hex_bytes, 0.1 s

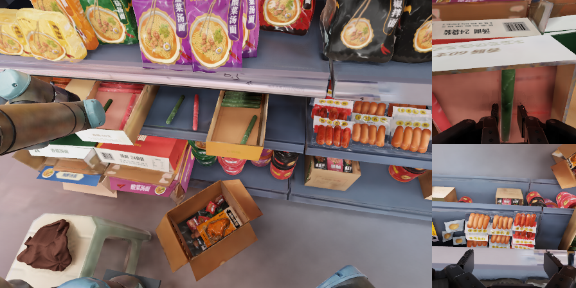R 410 319 229, 8 87 48, -99 0 15, 88. L -506 658 578, 11 89 43, -97 0 25, 27. Camera 745, -8 84 53, 100 9 0

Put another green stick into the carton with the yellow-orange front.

8008008008008008000008187FF82C7FF82C7FDB41
